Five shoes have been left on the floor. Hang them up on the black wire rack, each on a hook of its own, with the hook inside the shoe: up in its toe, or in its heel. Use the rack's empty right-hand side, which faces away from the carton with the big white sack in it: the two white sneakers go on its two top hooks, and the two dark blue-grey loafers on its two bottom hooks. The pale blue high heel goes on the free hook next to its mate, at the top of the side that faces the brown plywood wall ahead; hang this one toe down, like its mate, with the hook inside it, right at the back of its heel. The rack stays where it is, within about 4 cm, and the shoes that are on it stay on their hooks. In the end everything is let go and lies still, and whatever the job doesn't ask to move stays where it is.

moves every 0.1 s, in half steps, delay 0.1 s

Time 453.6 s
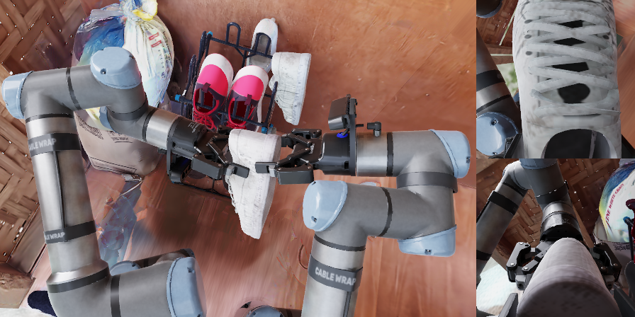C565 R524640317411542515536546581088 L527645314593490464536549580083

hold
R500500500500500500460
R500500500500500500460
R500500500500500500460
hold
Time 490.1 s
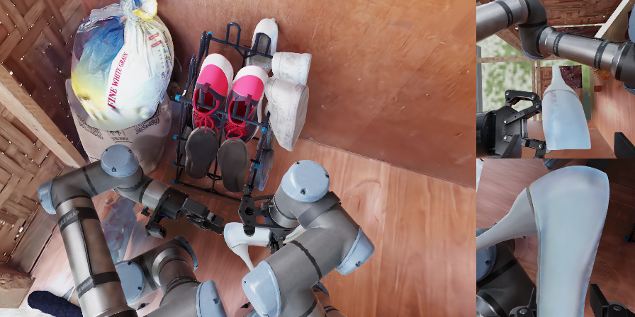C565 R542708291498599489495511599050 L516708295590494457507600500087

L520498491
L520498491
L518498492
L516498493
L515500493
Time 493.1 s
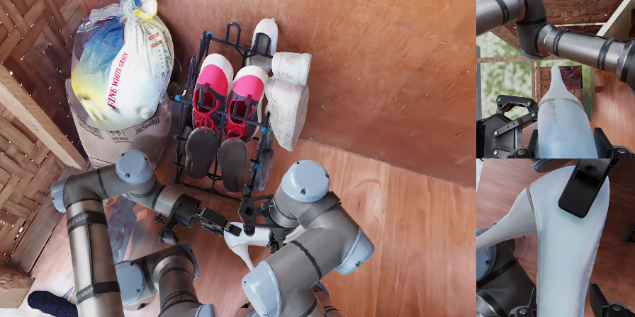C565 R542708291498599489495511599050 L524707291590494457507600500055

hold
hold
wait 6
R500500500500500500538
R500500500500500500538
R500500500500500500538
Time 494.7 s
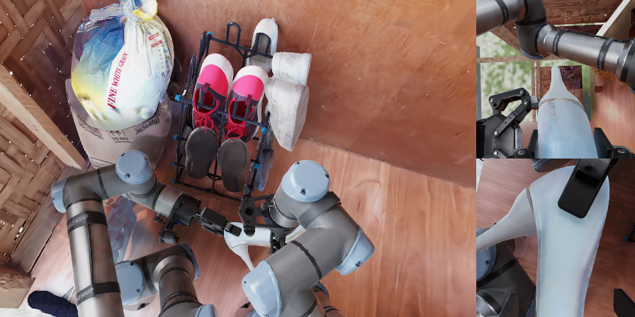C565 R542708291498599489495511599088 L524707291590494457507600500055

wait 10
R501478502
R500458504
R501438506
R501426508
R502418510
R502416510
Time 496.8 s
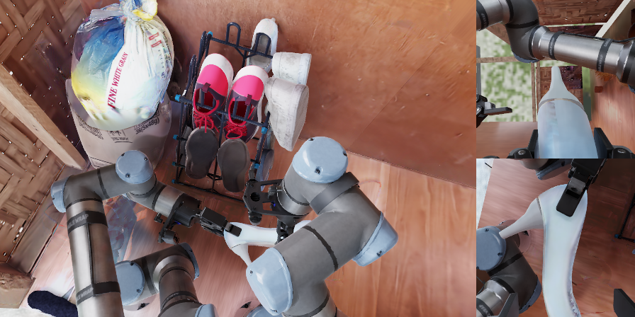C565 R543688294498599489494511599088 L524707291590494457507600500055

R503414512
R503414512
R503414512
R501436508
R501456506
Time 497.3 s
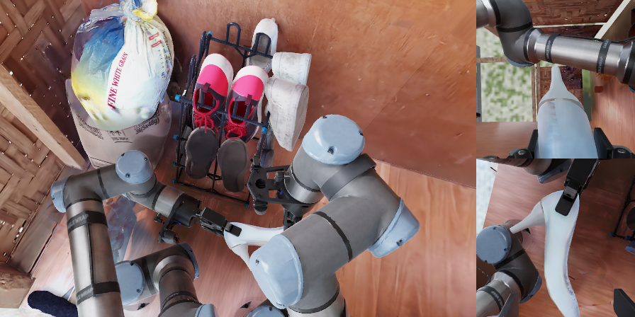C565 R543675295498599489494511599088 L524707291590494457507600500055

R501476502
R501488502
R500496500
R500498500
hold
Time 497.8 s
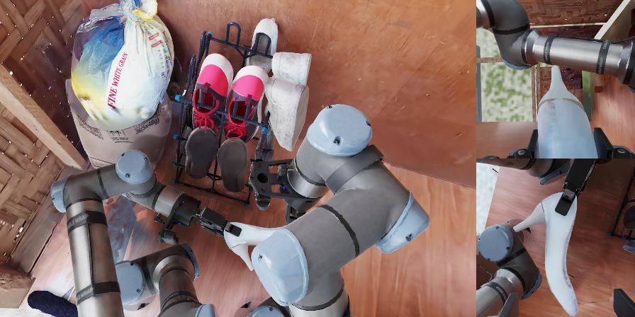C565 R543671296498599489494511599088 L524707291590494457507600500055

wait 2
L497498499505502502490
L489498496519508503490
L476498491542520505490
L459500488569534506490
L439502492594550508490
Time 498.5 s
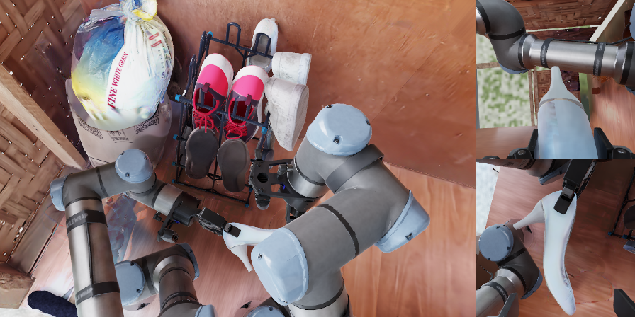C565 R543671296498599489495511599088 L523707290589498454506600507055

L417504505619566510490
L394500528639584512490
L376492561654598516490
L359472601665612520490
L350440645672624525490
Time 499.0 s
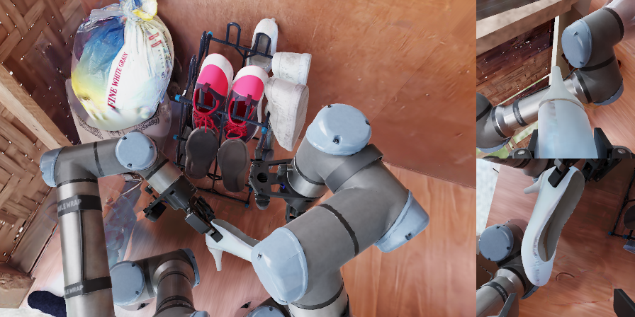C565 R543671296498599488495511599088 L510707292567538437514577562054

L349398685673630534490
L386406655632602530490
L393360676630600535490
L403312684630598544490
L426338648602576535490
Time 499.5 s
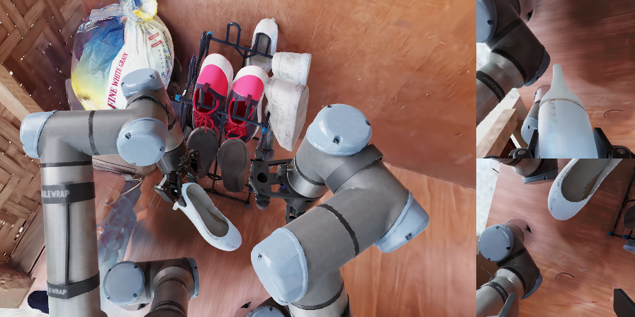C565 R543671296498599489495511599088 L490695314524590463554519582054

L431288654608578544490
L439244646610576549490
L454286613587558542490
L457250603593556546490
L460228582591550547490
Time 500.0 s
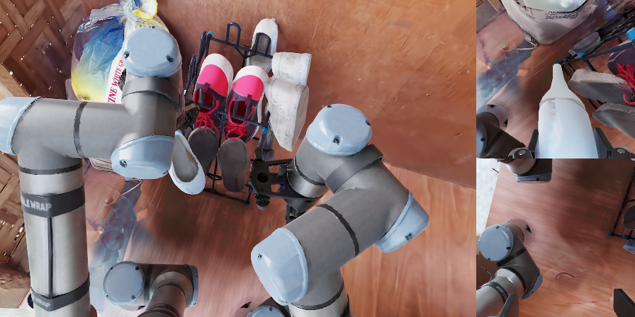C565 R543671296498599489495511599088 L480664337497599514582494556054

L472282559572538538490
L471268542572534538490
L474278525566528534490
L474294512561522532490
L479334503548516524490
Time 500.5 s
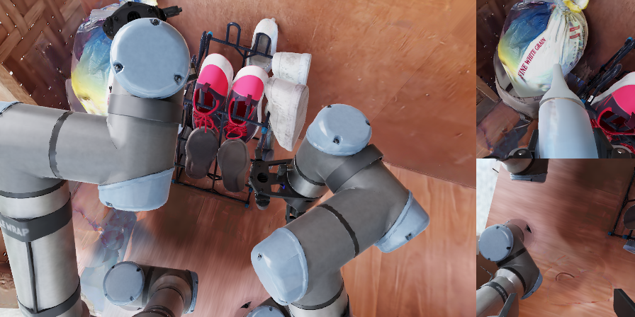C565 R543671296498599489495511599088 L475629346485583554593494535054

L487386499532510516490
L493432499519506509490
L496464500509504505490
L498482501505502502490
L498490501
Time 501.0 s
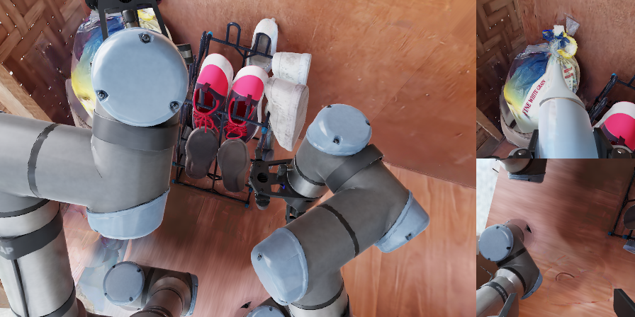C565 R543671296498599489495511599088 L473613346482572567596497529054

L498494501
hold
hold
hold
L503500507499502503490
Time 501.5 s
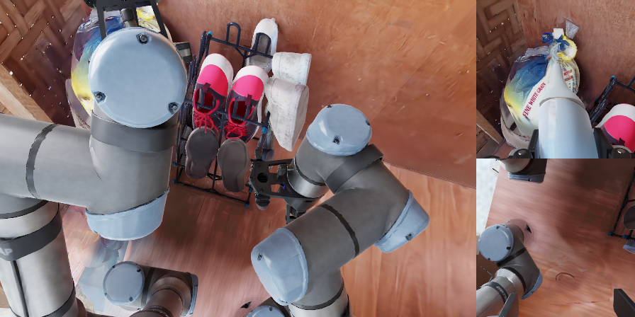C565 R543671296498599489495511599088 L473612347482571568596497528054

L509498529500508511490
L520494563500518524490
L534490605501528537490
L554490643501540550490
L576492672500548564490
L603496693501554574490
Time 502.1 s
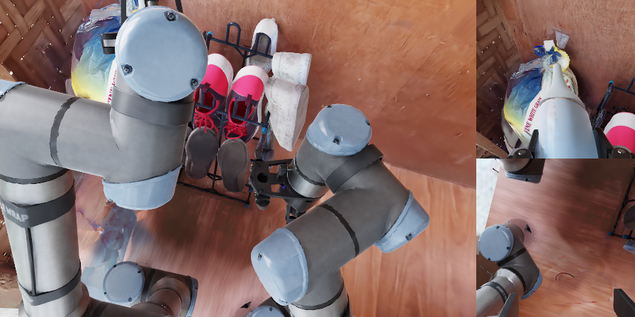C565 R543671296498599489495511599088 L476610358480568571598510518054

L629504703501558581490
L652514701501560585490
L672524690502558587490
L680534671503554584490
L682540646502548578490
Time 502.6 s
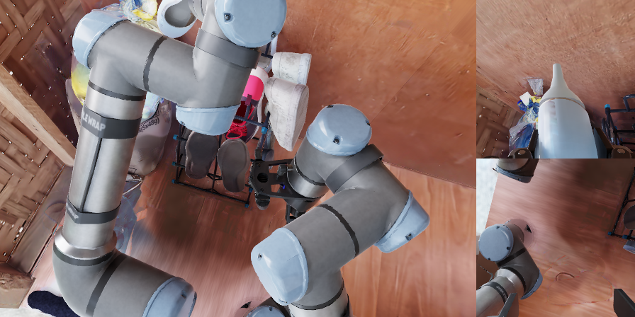C565 R543671296498599489495511599088 L495611388476558578586549490054

L670544618503542569490
L649542591502534558490
L614534563500524544490
L576524538500516529490
L545514521499508518490
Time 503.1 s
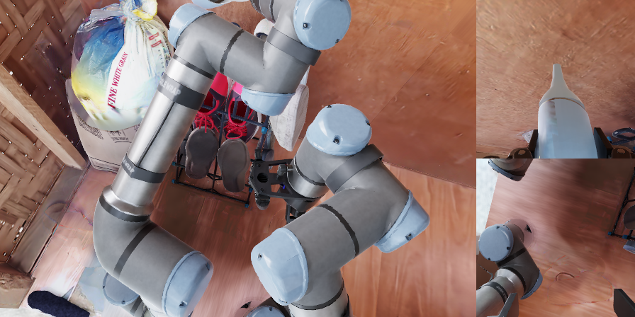C565 R543671296498599489495511599088 L518616405475548584561575475054

L525508511500504509490
L513506505
L507504501
L504504500
hold
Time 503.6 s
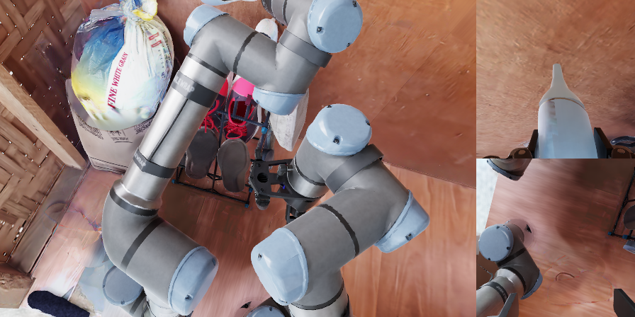C565 R543671296498599489495511599088 L523618407474547584556578474054

hold
hold
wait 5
L498508505500500489490
L496516511497500479490
L494526516495500469490
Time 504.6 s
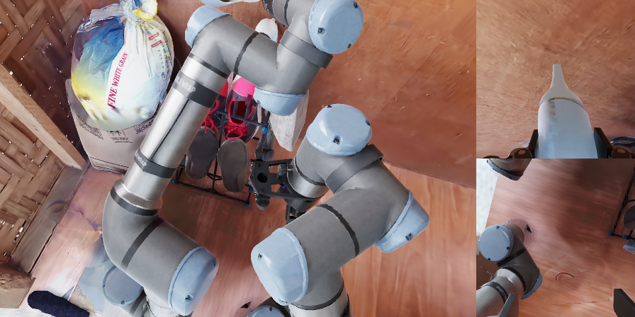C565 R543671296498599489495511599088 L523619407475548584557578473054

L492530517495500460490
L493534519494500457490
L493538519493500455490
L491540515491502456490
L492542512490504458490
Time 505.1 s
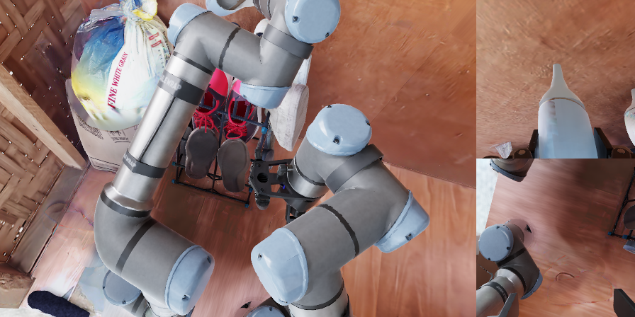C565 R543671296498599489495511599088 L522624410485554583571564471054

L491542509489506461490
L490542507488506464490
L490542507488508464490
L490542507488508464490
L489542505490508467490
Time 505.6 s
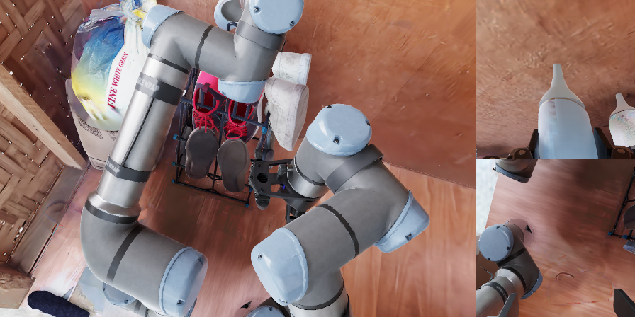C565 R543671296498599489495511599088 L521631412499561579581547465054

L489542505490508469490
L489542505492508473490
L489542505496508476490
L487542506497508479490
L487542506497508479490
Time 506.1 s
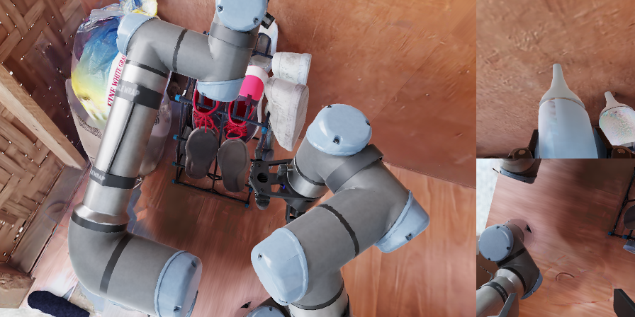C565 R543671296498599489495511599088 L519638413512564576586532460054

L487542506500508480490
L487542506500508480490
L488540508500506480490
L490538507499506483490
L491530504501504487490
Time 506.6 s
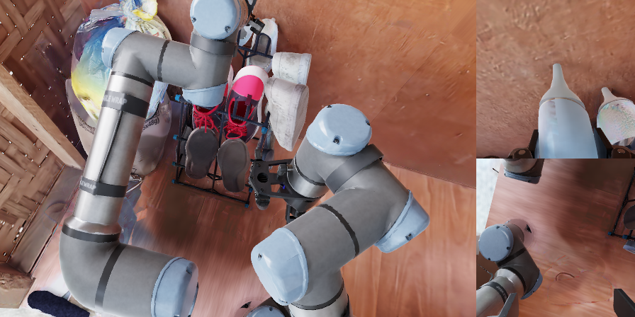C565 R543671296498599489495511599088 L518645414521563575587523456054

L493528503501504487490
L495526502501502488490
L495526504501502488490
L496518502501502493490
L496518502501502493490
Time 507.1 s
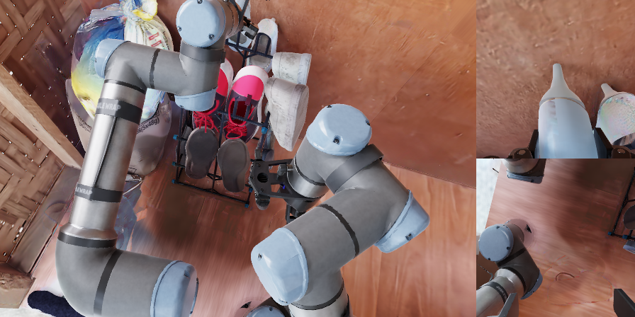C565 R543671296498599489495511599088 L517650415527562574588517455054

L496516502501500493490
L497516503501500493490
L497516503501500493490
L499514503
L498512501
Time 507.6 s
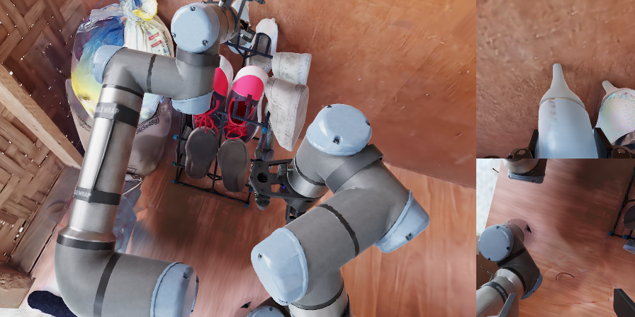C565 R543671296498599489495511599088 L516653416529561574588514454054

L498512501500500496490
L498510501
L498510501
L500508500500500496490
L500508500
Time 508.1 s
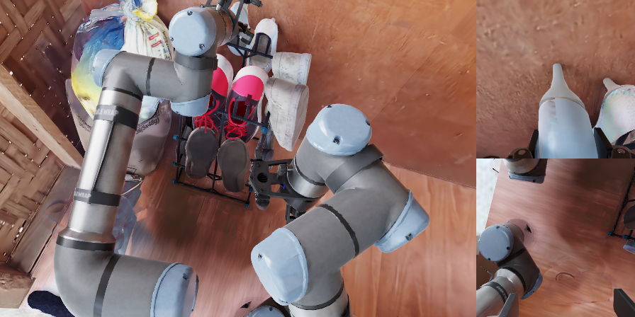C565 R543671296498599489495511599088 L516655416530560574588512454054

L500506500
L500504500
L500504500
L500504500501500497490
L500504500
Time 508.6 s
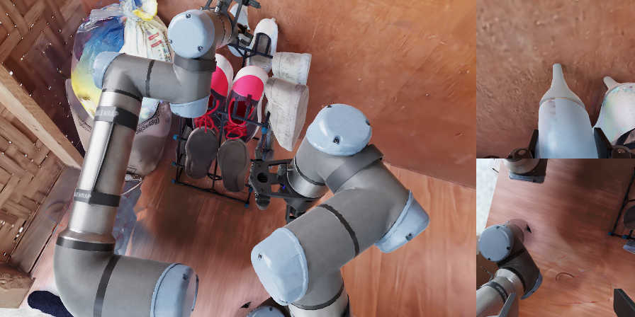C565 R543671296498599489495511599088 L516657417531560574588511455054

L500504500
L500504500
L498504501501500497490
L498504501
L498504501
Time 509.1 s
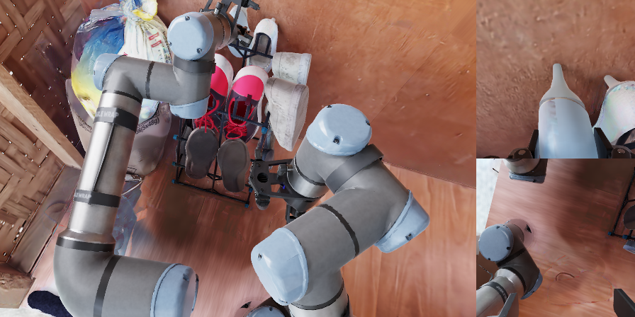C565 R543671296498599489495511599088 L516658417531560574589510455054

L500504500501498497490
hold
hold
hold
hold
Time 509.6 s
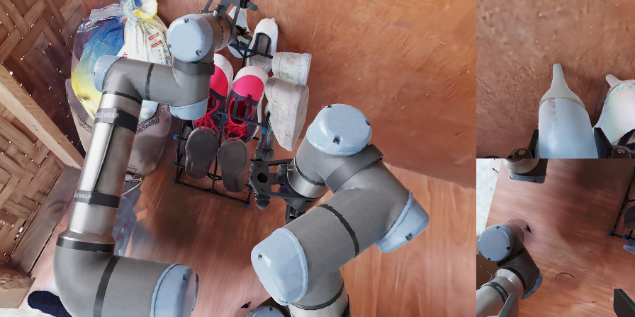C565 R543671296498599489495511599088 L516659417532559574589509455054

hold
hold
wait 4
L500500500500500500517
L500500500500500500517
L500500500500500500517
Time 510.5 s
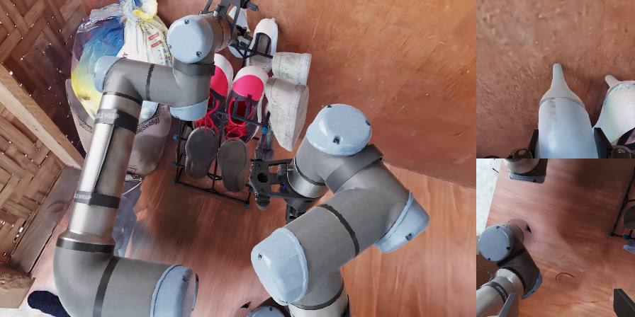C565 R543671296498599489495511599088 L516658417532559575589509455054

L500500500500500500517
L500500500500500500516
hold
hold
hold
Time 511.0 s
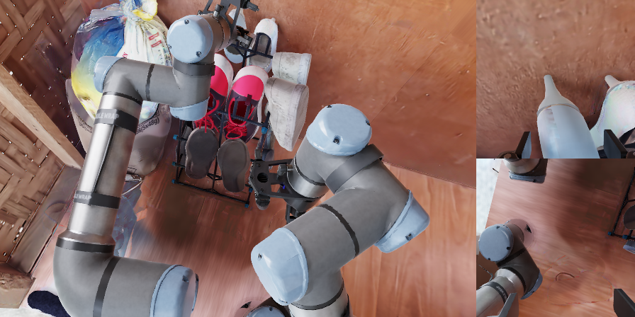C565 R543671296498599489495511599088 L516658417532559575589509455071

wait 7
L495490489
L489482476
L484472465
L481466458
L479462454
L479460453
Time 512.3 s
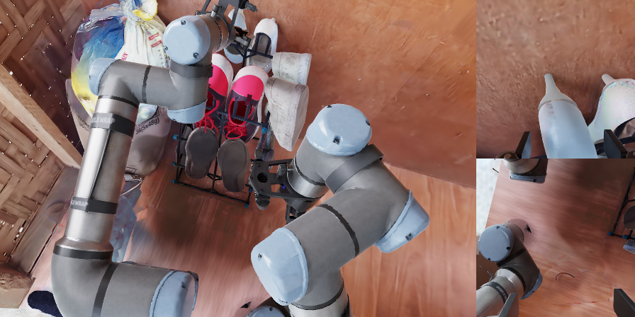C565 R543671296498599489495511599088 L515656413532559575589509455071

L481454449500500500516
L484450446500500500516
L489442441500500500516
L493434437500500500516
L497448451500500500505
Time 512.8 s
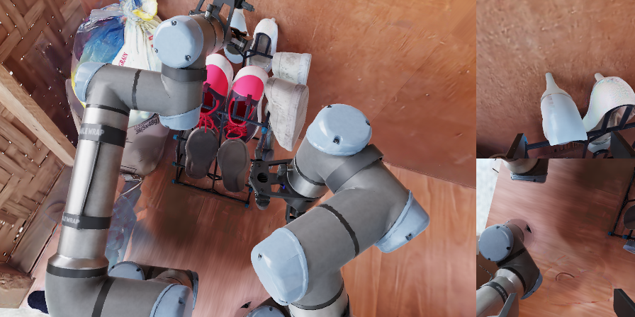C565 R543671296498599489495511599088 L512649405531559574589509455084

L500462465
L500478480
L500488489
L499494494
L498496496
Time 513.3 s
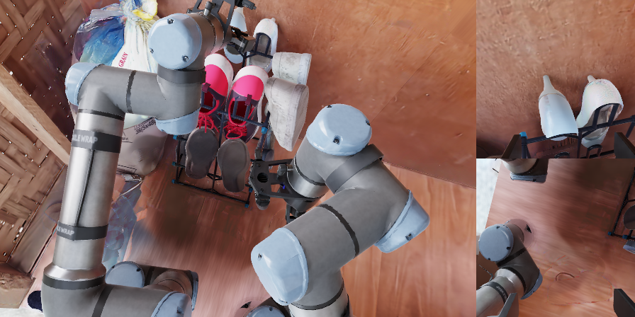C565 R543671296498599489495511599088 L512643401532559574589509455087

hold
hold
hold
hold
hold
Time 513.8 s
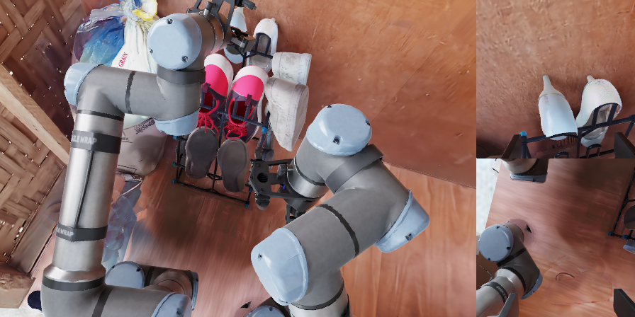C565 R543671296498599489495511599088 L512643400532559574589509455087

hold
hold
hold
hold
hold
